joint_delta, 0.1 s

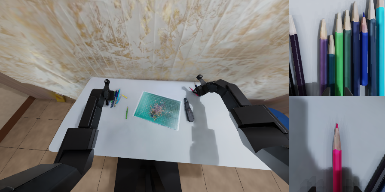R joints -23 33 11 -57 -27 37 51, 594 -377 24, 37 20 -91, 48 -88 0, 31. L joints 7 -14 -2 85 14 -3 -67, 543 282 28, 42 -2 -91, -6 -100 -1, 12. Torso joints 41. Base. Camera 218 27 594, 50 0 -87, 0 -100 0

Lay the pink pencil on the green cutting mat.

R497496505510507500490501 L504501498488500499508501 B500500500
